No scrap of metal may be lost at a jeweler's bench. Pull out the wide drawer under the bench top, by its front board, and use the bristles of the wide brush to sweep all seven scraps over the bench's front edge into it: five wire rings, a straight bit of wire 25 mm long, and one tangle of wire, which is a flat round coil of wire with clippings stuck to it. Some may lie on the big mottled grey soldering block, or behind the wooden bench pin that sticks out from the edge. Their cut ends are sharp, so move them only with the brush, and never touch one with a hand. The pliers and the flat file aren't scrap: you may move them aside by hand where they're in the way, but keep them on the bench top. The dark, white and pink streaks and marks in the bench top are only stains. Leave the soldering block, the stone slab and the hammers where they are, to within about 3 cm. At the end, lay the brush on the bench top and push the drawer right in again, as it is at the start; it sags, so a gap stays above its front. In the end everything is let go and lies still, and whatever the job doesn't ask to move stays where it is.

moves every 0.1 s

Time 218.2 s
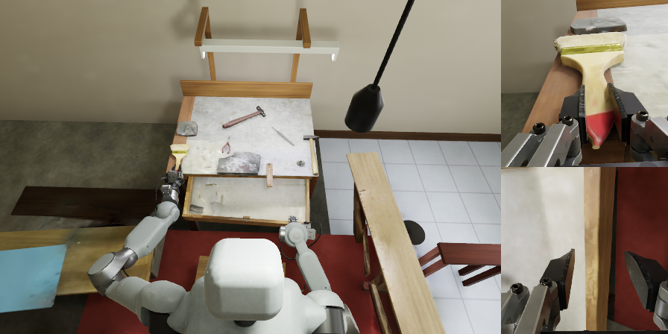C556 R548838395505587549494550413047e579806280 L408815467497521598600500503019e377769313

L512501464500492500490
L513501464500492499490e498508480
L511501473499495499490e500508484
L508502483499497499490
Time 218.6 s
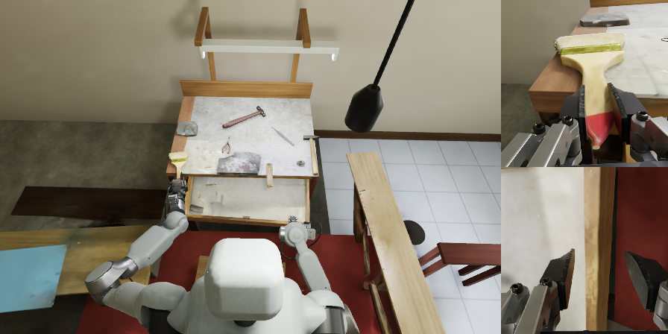C556 R548838395505587549494550413047e579806280 L410815455487521597599500513019e376771307

L504501492500499501528
L503501497500501502528
L502500499501503507524
L500498500503504512508
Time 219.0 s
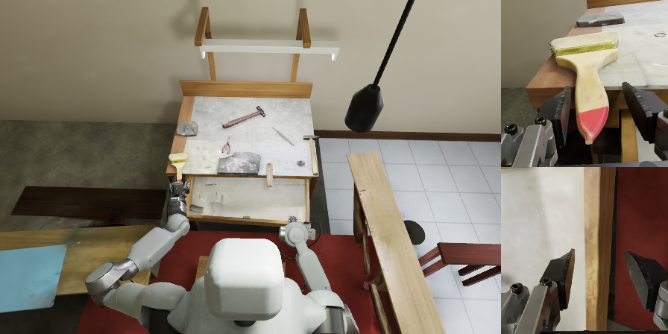C556 R548838395505587549494550413047e579806280 L412815454488519597599507511045e376771307

L499500500505508523500
L499500500506511532500
L498503499506512536500
L498502499507512537500
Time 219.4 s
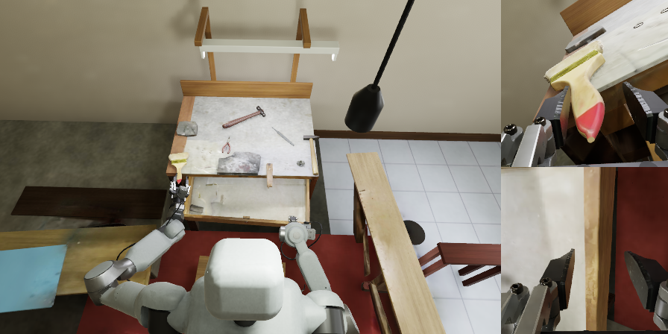C556 R548838395505587549494550413047e579806280 L414815453499505600587550498046e374768308

L497502500507512538500e498497500
L497501500508512539500e498496500
L494501500508511538500
L494502500507512538500
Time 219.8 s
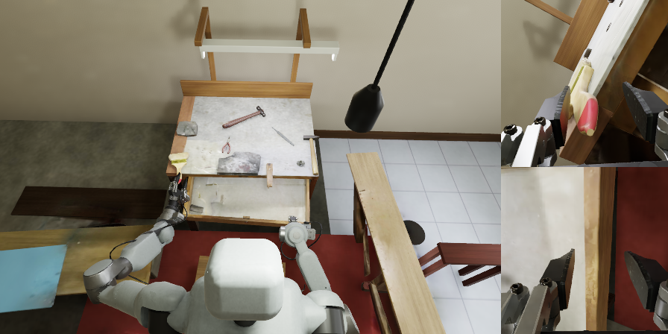C556 R548838395505587549494550413047e579806280 L416816452519497598546589494046e373766309

L495500501507512537500
L495499502507511536500
L496499502505508526500
L495498502504505516500e498497500
